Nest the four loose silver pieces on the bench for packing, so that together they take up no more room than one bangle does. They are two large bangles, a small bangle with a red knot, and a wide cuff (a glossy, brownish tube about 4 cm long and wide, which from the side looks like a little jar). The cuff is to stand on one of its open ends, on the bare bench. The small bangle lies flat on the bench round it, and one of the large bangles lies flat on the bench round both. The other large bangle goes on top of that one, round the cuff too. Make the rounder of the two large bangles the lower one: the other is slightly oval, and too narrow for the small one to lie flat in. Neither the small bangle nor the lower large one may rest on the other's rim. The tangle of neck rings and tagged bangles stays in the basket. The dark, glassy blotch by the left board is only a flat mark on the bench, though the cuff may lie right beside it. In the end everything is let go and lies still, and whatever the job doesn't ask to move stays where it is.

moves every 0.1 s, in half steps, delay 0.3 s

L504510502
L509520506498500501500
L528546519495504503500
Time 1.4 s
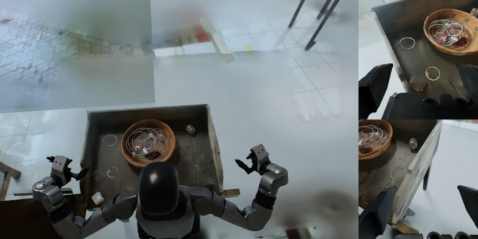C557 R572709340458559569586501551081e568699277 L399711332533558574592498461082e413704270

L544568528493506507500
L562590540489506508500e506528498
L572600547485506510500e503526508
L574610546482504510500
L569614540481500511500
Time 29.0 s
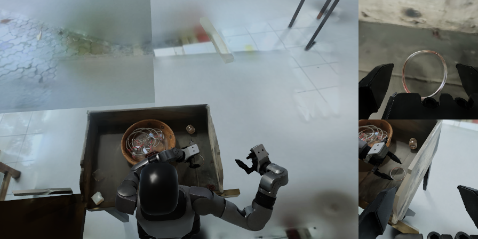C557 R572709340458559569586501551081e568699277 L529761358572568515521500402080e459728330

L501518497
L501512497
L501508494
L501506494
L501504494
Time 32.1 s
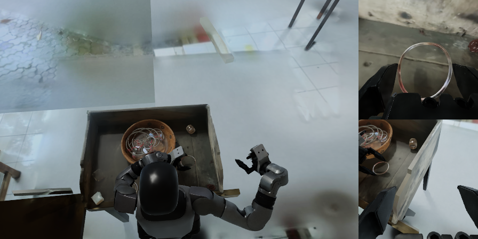C557 R572709340458559569586501551081e568699277 L512750349586551510519487403069e438732320

L396456438501512484490
L396472448507512493490
L396482455509510499490
L396498463513510505490
L393510469515510511490
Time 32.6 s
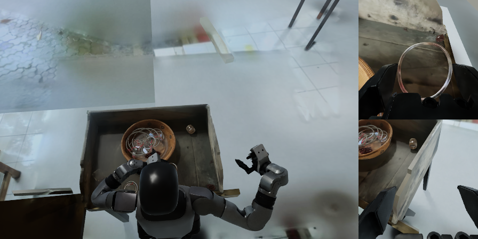C557 R572709340458559569586501551081e568699277 L486742333591541503512481402069e418726298

L385524475518510519490
L379532477518510526490
L383540479518512529490
L390544479516512530490
L409544481512510528490
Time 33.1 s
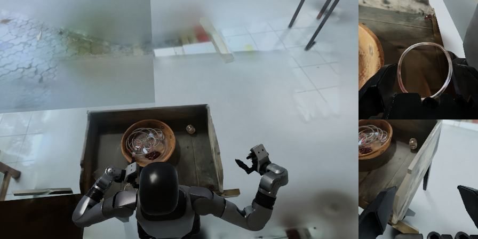C557 R572709340458559569586501551081e568699277 L462747325586551500506490401069e412717282

L425542479508506526490
L448530485505504518490e493474497
L465522488502502513490e491468501
L483512493500502507490
L493504497
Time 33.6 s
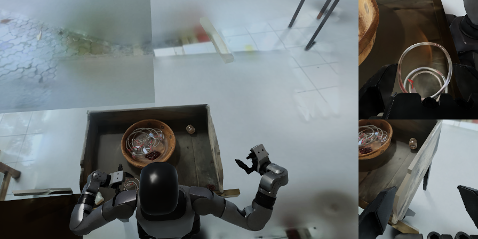C557 R572709340458559569586501551081e568699277 L445755322575566500500500400069e412714277

L496502498
L496500498
L496500498
L495500496
hold
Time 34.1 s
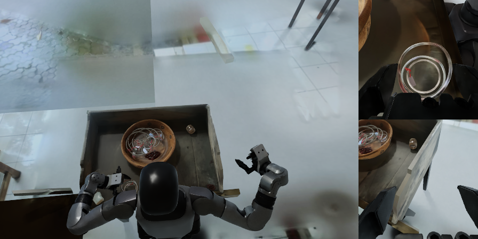C557 R572709340458559569586501551081e568699277 L444756321574567500499501400069e412711277

hold
hold
hold
hold
L500506500
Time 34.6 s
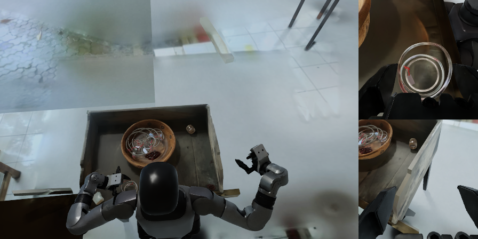C557 R572709340458559569586501551081e568699277 L444756321574567499499500400069e411711277

L499512503
L499524503
L499534498
L499536496e500508510
L499532496e498504511
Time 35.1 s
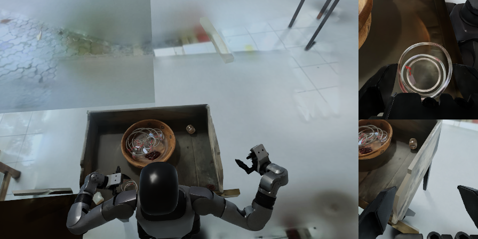C557 R572709340458559569586501551081e568699277 L444758322575566500500500400069e411712278

L498524494
L499516496
L501510494
L501506497
L502504499
